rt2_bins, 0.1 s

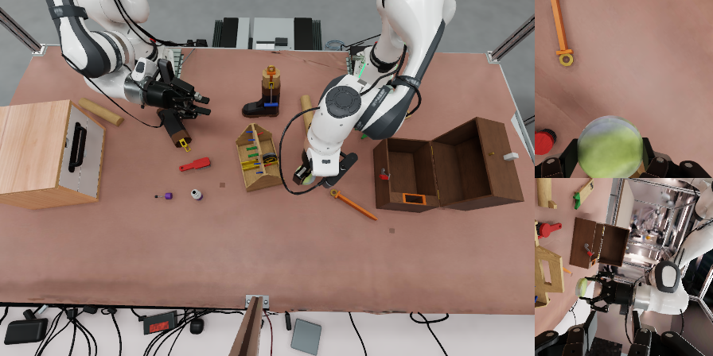R 410 -159 344, 22 97 -7, -20 11 97, 41. L 572 156 206, 9 -5 -99, 73 -68 10, 67. Camera 836 32 936, -32 -1 -95, -2 100 0

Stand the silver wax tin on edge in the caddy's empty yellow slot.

0 128 128 128 128 128 129 135 126 125 133 128 128 130 178
